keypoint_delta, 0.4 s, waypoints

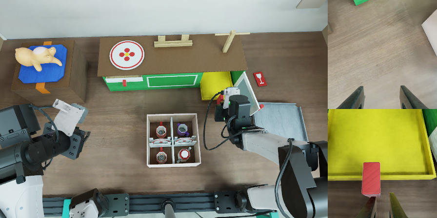R 245 749 302, 1 69 72, 100 -2 1, 9. L -238 561 137, 19 87 46, 93 0 -37, 34. Camera 791, 0 94 35, 100 0 0

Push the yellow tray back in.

R495490557496491506487492507 L500500500504500499496500502
